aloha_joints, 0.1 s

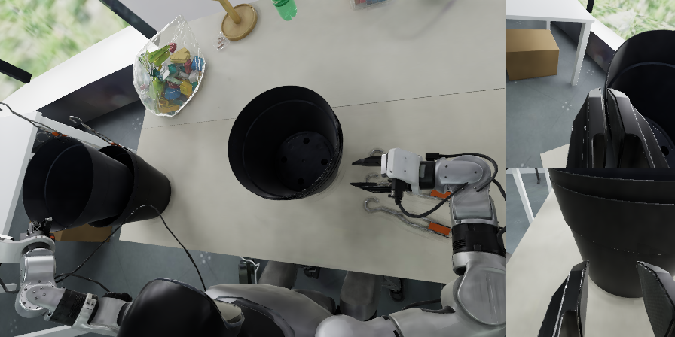R joints -47 -64 50 29 68 -17 83, 285 -125 133, 3 98 -18, 100 -3 1, 34. L joints 34 75 105 17 -83 66 32, 96 574 312, 45 85 -28, 89 -39 24, 3. Camera 155 -204 718, 20 46 -87, 13 -89 -44
[0.590, 1.303, 1.837, 0.293, -1.449, 1.143, 0.567, 0.04, -0.819, -1.119, 0.869, 0.500, 1.192, -0.305, 1.446, 0.41]

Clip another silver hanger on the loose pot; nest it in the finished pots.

[0.400, 1.207, 1.625, 0.125, -1.547, 1.049, 0.858, 0.00, -0.911, -1.095, 0.880, 0.613, 1.158, -0.256, 1.484, 0.41]
